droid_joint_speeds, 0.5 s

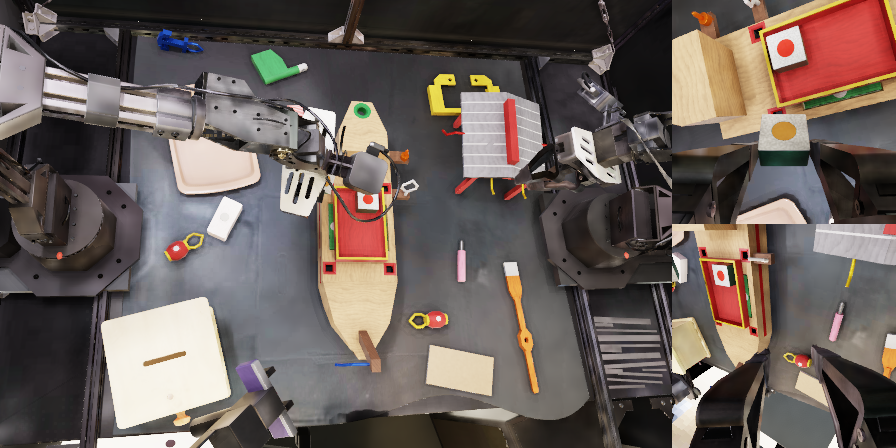R joints -12 -45 44 4 58 80, 28 -225 228, 5 53 -85, -1 -85 -53, 32. L joints 3 -4 25 11 48 15, 58 85 147, 15 -36 -92, -94 25 -25, 35. Camera -255 197 861, 31 -18 -93, -4 -98 18

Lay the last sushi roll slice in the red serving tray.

[0.00, 0.00, 0.00, 0.00, 0.00, 0.00, 0.37, -0.17, 0.23, -0.22, -0.12, -0.14, -0.43, 1.00]
